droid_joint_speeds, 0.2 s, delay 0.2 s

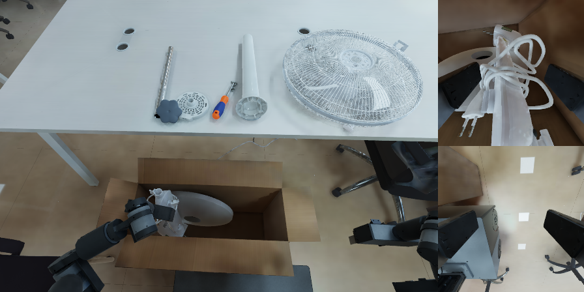R joints 134 -68 62 115 56 -136 -125, 288 -410 527, -2 0 -100, -2 -100 0, 86. L joints -112 -65 145 -118 -24 107 128, 377 349 432, 14 7 -99, 14 99 9, 85. Camera 179 80 1331, 51 3 -86, 4 -100 -1

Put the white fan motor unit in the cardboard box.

[0.00, 0.00, 0.00, 0.00, 0.00, 0.00, 0.00, 0.00, -0.14, -0.06, -0.04, 0.02, -0.16, 0.19, -0.04, 0.00]
